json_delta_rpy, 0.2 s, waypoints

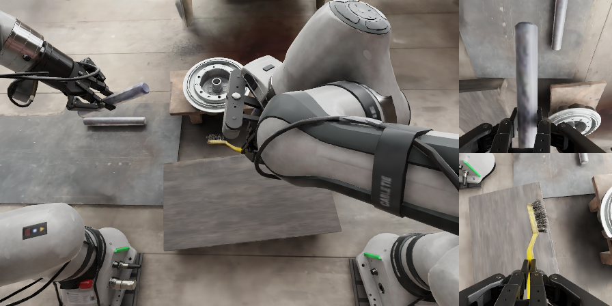R 227 -6 247, -3 33 -94, 100 -7 -6, 8. L 354 336 254, 1 -45 -89, 100 1 0, 29. Camera -1 2 775, 38 6 -92, 3 -100 -5

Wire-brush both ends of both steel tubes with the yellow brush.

{"right": {"position": {"x": -10.5, "y": 2.5, "z": -33.9}, "rotation": {"roll": -6.8, "pitch": -0.8, "yaw": 1.1}, "grip": 0.00}, "left": {"position": {"x": -2.2, "y": 53.1, "z": -43.1}, "rotation": {"roll": 7.4, "pitch": 0.6, "yaw": -0.5}, "grip": 0.00}}
